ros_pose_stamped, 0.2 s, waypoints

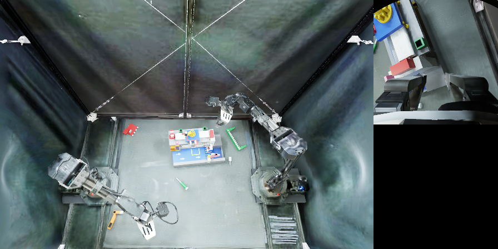R 309 -177 170, -21 38 -90, 90 -28 -33, 28. L -211 180 103, -26 -9 -96, 85 46 -27, 37. Camera -204 28 1219, 43 -3 -90, -1 -100 3
right_pose: {position: {x: 0.3092, y: -0.1774, z: 0.1701}, orientation: {x: -0.799, y: -0.559, z: -0.023, w: 0.221}}
right_gripper: {position: 0.0284}
left_pose: {position: {x: -0.2115, y: 0.1796, z: 0.1026}, orientation: {x: -0.511, y: -0.848, z: 0.105, w: 0.090}}
left_gripper: {position: 0.0367}

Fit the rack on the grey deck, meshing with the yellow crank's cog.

right_pose: {position: {x: 0.2988, y: -0.2373, z: 0.1101}, orientation: {x: -0.911, y: -0.395, z: 0.009, w: 0.115}}
right_gripper: {position: 0.0295}
left_pose: {position: {x: -0.1520, y: 0.0892, z: 0.1026}, orientation: {x: -0.721, y: -0.689, z: 0.072, w: -0.016}}
left_gripper: {position: 0.0000}
